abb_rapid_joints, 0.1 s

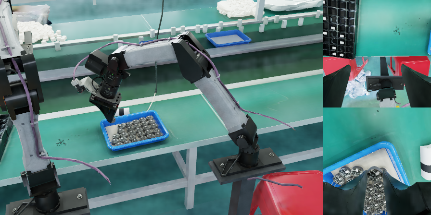R joints 50 130 111 -49 -6 -15, 310 80 68, 15 35 -92, 92 -40 0, 27. L joints 10 85 110 -87 4 10, 271 353 317, 47 1 -88, -1 -100 -2, 87. Camera -758 199 808, 80 -23 -55, -29 -96 -1
T_ROB_R: MoveAbsJ [50.4,129.6,110.7,-49.3,-5.9,-14.7], vmax, fine, tool0;
T_ROB_R: g_MoveTo 26.5;
T_ROB_L: MoveAbsJ [10.4,84.5,110.1,-87.4,4.4,10.4], vmax, fine, tool0;
T_ROB_L: g_MoveTo 87.0;

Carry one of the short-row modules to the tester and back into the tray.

T_ROB_R: MoveAbsJ [43.2,136.0,126.5,-59.4,-3.6,-9.2], vmax, fine, tool0;
T_ROB_R: g_MoveTo 13.3;
